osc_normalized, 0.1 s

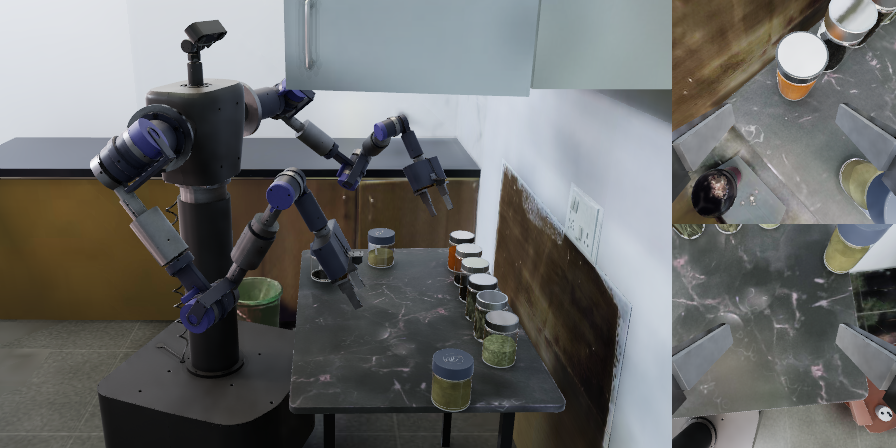R 547 -328 185, 45 14 -88, 26 -97 -2, 90. L 595 383 172, 51 -21 -84, -37 -93 1, 89. Camera 989 -1673 873, -33 88 -34, 94 35 0

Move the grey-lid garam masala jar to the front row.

[-0.046, 0.177, -0.002, 0.027, -0.030, 0.082, -0.98, -0.081, 0.086, 0.028, 0.021, 0.048, 0.089, -1.00]
